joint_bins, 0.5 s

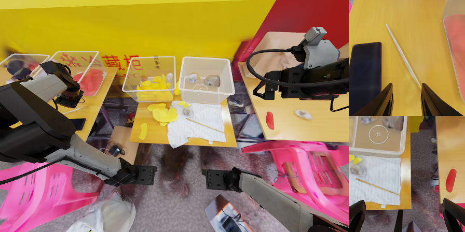R joints -12 76 98 -84 -6 -12, 269 -272 268, 49 -1 -87, 1 -100 1, 98. L joints 38 112 86 -32 -35 -41, 321 600 89, -1 73 -69, 100 -1 -2, 37. Camera 57 10 509, 44 6 -90, 5 -100 -4

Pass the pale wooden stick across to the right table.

128 128 128 128 128 128 255 126 144 144 121 119 115 93
